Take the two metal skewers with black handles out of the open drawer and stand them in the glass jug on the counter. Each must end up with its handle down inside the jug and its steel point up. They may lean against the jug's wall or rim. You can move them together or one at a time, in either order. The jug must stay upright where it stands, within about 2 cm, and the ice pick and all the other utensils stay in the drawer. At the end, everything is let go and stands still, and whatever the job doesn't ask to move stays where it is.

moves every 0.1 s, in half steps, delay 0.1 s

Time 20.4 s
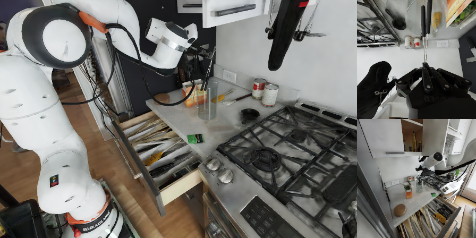C534 R537568471577551538456500590005e427512352

R491578491
R494562492
R494572492
R494576494
R494562494
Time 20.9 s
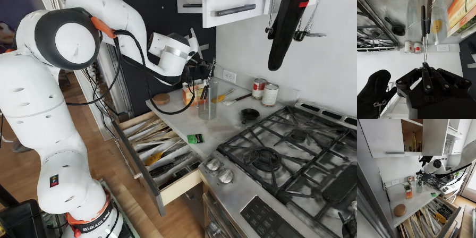C534 R536580470577550538456500590005e431513353

R492564494
R492558494
R492554494
R492540494
R492534496
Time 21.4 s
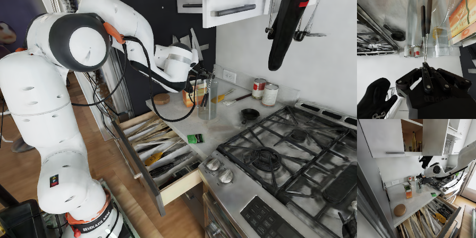C534 R536591470577551539455499589005e435515355

R492530496
R492528494
R494526494
R494524492
R496524492
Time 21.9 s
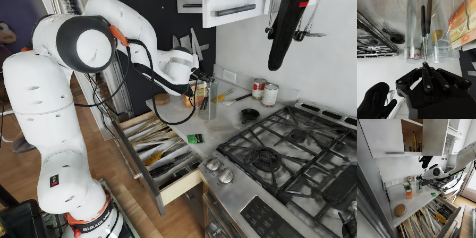C534 R536596471576551540455499589005e437516356

R496522492
R496520492
R496516492
R496512492498504496495
R496508492498504496495
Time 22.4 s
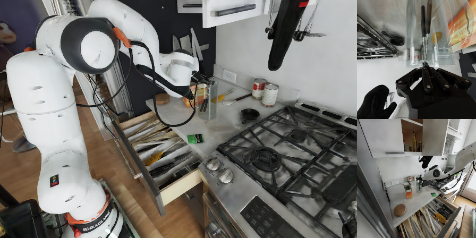C534 R536599471576552540454498589005e438516357

R496506492498504496495
R496504492
R496504492
R496502492
R496500492
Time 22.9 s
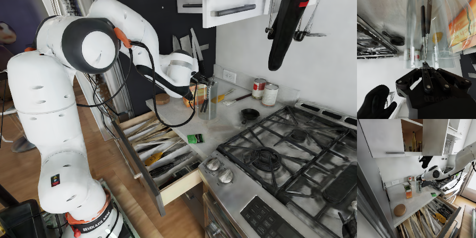C534 R536600471577551539455499589005e438517357

R498498492
R498496494
R498494494
R498494496
R498494496
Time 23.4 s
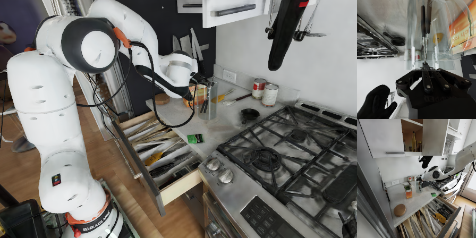C534 R536600470577551538456500590005e437516358

R498496498
hold
hold
hold
hold
R500502500500500500515
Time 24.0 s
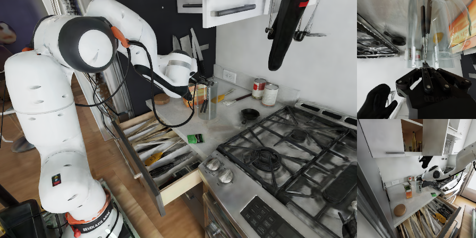C534 R535599470577550538456500590004e437516357

R500502500500500500515
R500502500500500500515
R500502502500500500506
hold
hold
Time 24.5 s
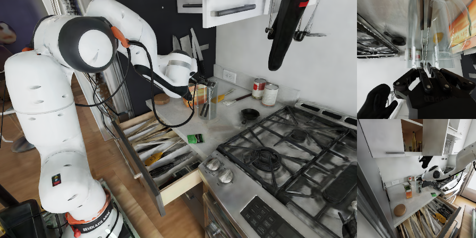C534 R535599469578550538456500590020e436516357

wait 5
R494492498
R488482495
R473464488
R461446478
R448432471500500502540
R440422466498498500540
R434420462496496500540
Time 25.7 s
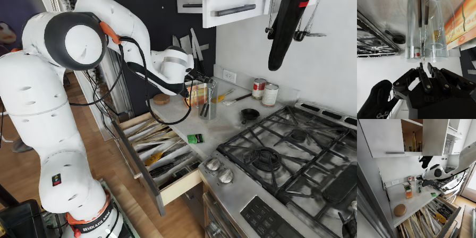C534 R531593468578549538457498590027e431514354

R433422460496496500540
R433424460496496502540
R434424462496496502537
R450446471496496500527
R467468480496496500517
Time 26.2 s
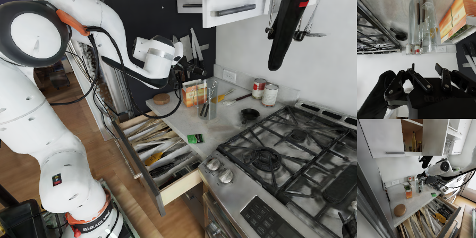C534 R521578463578549538458498591075e417509347

R483490487496496500508
R494500492496496502500
R496502498496494502500
R498498500496494502500
R498496500498494502500
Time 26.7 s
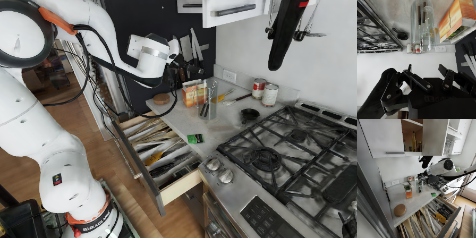C534 R518576461578550537457500590088e413509345

R500496500
R502496498
hold
hold
hold
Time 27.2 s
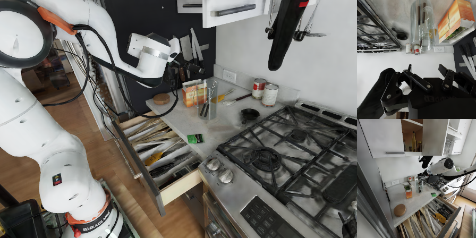C534 R518576461577550539455500589088e413509344

hold
hold
hold
hold
hold
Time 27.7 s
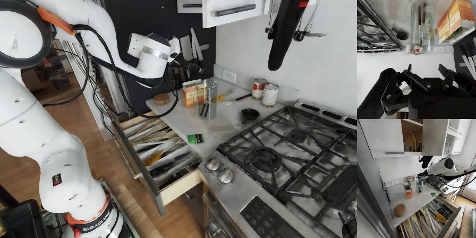C534 R518576461577550539455500589088e412509344

hold
hold
hold
hold
hold
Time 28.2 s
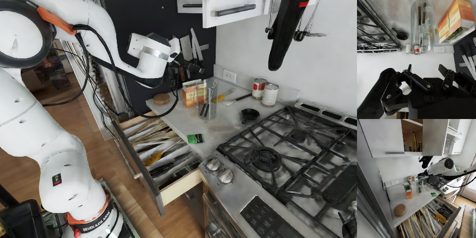C534 R518576461577550539455500589088e412509344

hold
hold
hold
hold
hold
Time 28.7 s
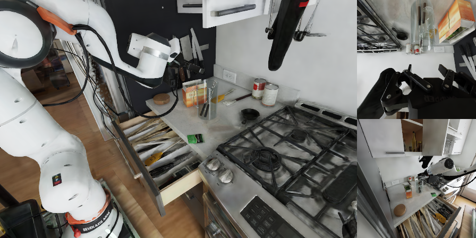C534 R518576461577550539455500589088e412509344

done
